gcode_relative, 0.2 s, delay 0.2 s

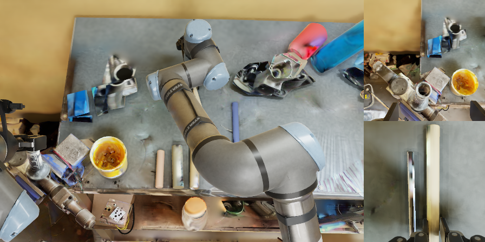R 751 -82 14, 0 0 -100, 26 -97 0, 18. L 377 317 421, 48 2 -88, 2 -100 -1, 88. Camera -7 -52 1349, 43 1 -90, 2 -100 0

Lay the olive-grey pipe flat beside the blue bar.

T1 G91 G1 X-0.5 Y0.0 Z25.3 A-0.1 B0.1 C-0.1 S0.4
